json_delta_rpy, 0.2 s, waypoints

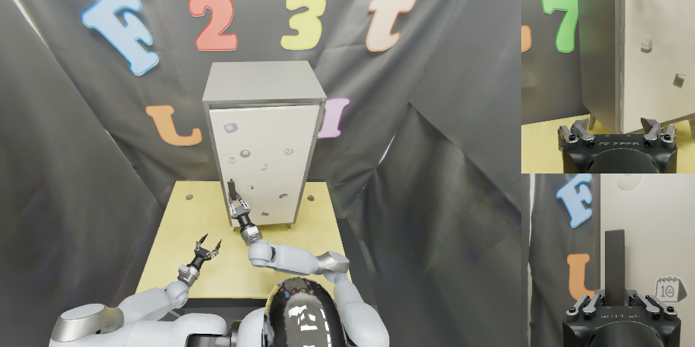R 537 194 497, 89 42 18, 42 -91 0, 29. L 447 306 239, 91 -39 -12, -39 -92 0, 81. Camera -40 72 1266, 67 -1 -74, -1 -100 0

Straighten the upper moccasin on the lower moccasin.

{"right": {"position": {"x": 8.9, "y": -3.9, "z": -2.0}, "rotation": {"roll": 0.1, "pitch": 0.0, "yaw": -2.0}, "grip": 0.00}, "left": {"position": {"x": -0.2, "y": -0.3, "z": -0.3}}}
